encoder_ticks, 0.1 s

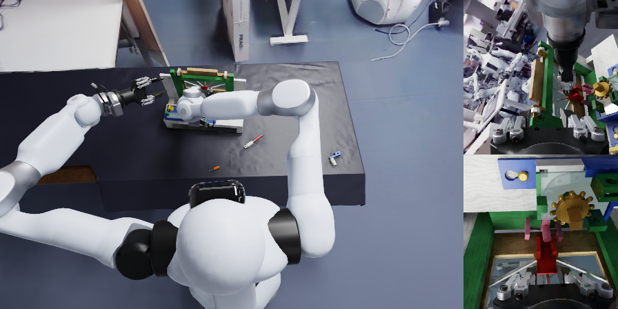R joints 39 86 -86 83 -31 -15 -71, 645 44 157, 71 -11 -70, 18 98 3, 30. L joints 113 25 -63 -94 -31 -31 13, 586 191 287, 51 -76 -40, -60 3 -80, 45. Camera -28 -21 1167, 34 -2 -94, -9 -100 -1
2488,3029,1069,2988,1694,1881,1244,30,3332,2335,1337,981,1693,1696,2190,45

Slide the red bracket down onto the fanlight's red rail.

2487,3032,1065,2992,1685,1867,1244,0,3332,2335,1337,981,1693,1696,2190,46
